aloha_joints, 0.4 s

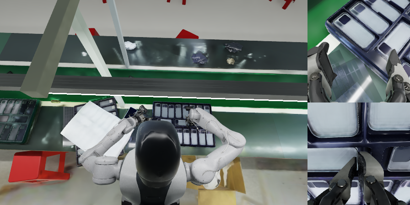R joints -3 -31 -20 -94 12 36 54, 379 -319 47, 0 0 -100, -2 -100 0, 1. L joints 73 -52 -51 -111 51 -6 -29, 414 46 148, 55 -68 -49, -75 -66 7, 79. Camera 54 9 1323, 37 0 -93, 3 -100 1
[1.274, -0.902, -0.891, -1.931, 0.896, -0.113, -0.501, 0.66, -0.045, -0.540, -0.351, -1.636, 0.216, 0.624, 0.939, 0.01]

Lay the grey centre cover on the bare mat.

[1.274, -0.902, -0.891, -1.931, 0.896, -0.113, -0.501, 0.66, -0.012, -0.518, -0.351, -1.668, 0.207, 0.635, 0.971, 0.00]
